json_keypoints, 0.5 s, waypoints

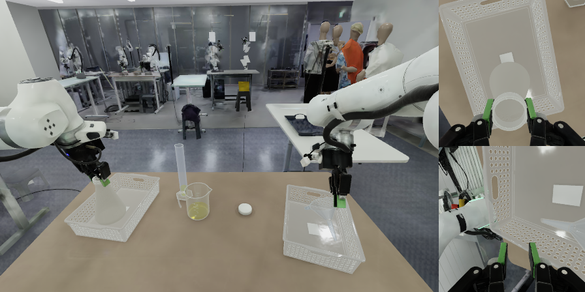R 420 -406 139, -62 11 -78, 75 -22 -62, 28. L 486 374 182, 19 -7 -98, -37 -93 0, 41. Camera -74 -36 591, 90 1 -45, 1 -100 -1
{"right": {"points": [494.1, -419.7, 232.8, 402.1, -401.1, 154.3, 438.5, -411.6, 124.1]}, "left": {"points": [463.8, 382.3, 299.9, 474.8, 345.7, 182.1, 497.2, 401.9, 182.3]}}

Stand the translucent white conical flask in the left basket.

{"right": {"points": [494.4, -419.6, 232.7, 402.6, -401.0, 154.0, 438.3, -411.4, 124.3]}, "left": {"points": [462.8, 382.9, 281.2, 481.4, 365.1, 163.5, 488.8, 383.7, 163.6]}}
